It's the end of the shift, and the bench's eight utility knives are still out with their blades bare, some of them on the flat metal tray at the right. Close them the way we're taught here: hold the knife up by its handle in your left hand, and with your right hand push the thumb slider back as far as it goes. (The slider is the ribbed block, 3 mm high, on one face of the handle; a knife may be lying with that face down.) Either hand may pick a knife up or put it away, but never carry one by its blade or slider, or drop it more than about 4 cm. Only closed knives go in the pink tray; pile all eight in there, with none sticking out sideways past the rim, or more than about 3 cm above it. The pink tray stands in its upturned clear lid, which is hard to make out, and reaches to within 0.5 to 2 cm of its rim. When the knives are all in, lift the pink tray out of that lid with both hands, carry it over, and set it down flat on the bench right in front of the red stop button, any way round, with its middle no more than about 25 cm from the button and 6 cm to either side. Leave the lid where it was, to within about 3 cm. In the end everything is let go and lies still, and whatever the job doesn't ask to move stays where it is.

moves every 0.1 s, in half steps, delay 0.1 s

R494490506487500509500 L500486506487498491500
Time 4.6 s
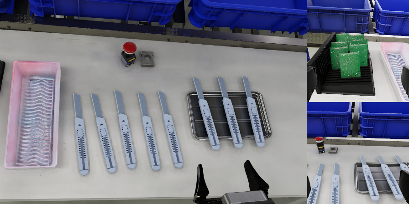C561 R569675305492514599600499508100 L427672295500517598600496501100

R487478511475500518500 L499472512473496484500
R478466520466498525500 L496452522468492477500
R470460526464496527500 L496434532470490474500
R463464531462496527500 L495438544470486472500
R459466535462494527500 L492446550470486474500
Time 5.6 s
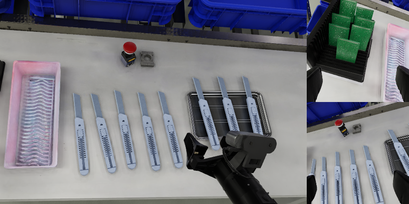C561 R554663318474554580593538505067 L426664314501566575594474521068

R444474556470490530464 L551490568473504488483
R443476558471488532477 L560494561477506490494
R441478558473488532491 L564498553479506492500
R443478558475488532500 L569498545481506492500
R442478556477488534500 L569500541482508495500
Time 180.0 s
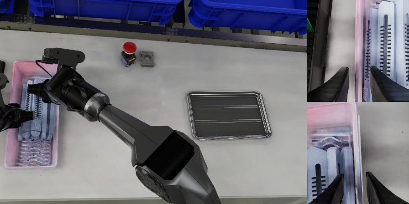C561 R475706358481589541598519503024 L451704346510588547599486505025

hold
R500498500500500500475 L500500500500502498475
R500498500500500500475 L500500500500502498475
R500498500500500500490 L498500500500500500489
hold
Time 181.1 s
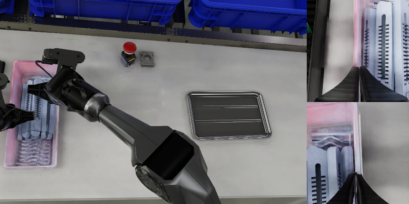C561 R475706358481589541598519503001 L452704346511588547599486504002

R502486500 L500486498
R502472500 L500472498
R502444498 L498446498
R504420498 L498420500
R506406500 L500406500
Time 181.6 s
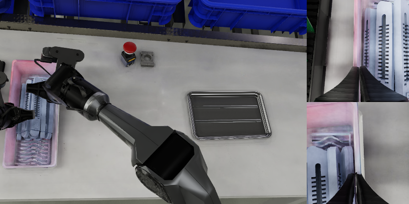C561 R474701357481590540598519503001 L451699345510588546599486505002

R506400500 L500402502
R506430500 L502432502
R506458498 L502460500
R506476500 L502478500
R504482500 L502482502
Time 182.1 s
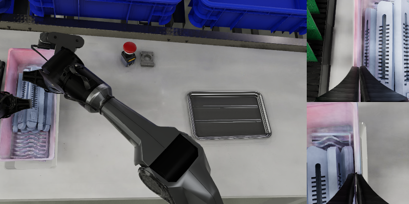C561 R475691357481590540598519503001 L451689345510588545599486505002

R504482502 L502482504
R504480502 L502482504
R504482502 L502484504
R502486502 L502488504
R502492502 L502494504
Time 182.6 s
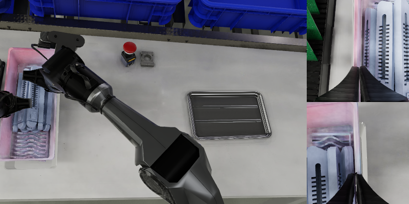C561 R475690357481590540598519503001 L452688345510588545599486505002

R502494502 L502496504
R502496502
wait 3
R526502504 L526500504
R550502506 L550500504
R568506507 L568500507
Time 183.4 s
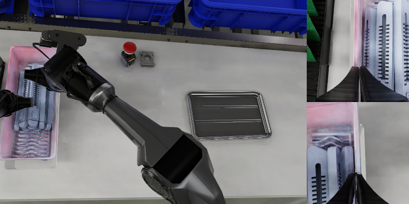C561 R477688357481589541598519503001 L454687346511588546599485504002

R571510510498500500499 L570504507498498500499
R570514507 L568506507
R568516507496498502499 L566508503
R566518505 L564508503496498504499
R566518505494498502499 L564506503494498504499
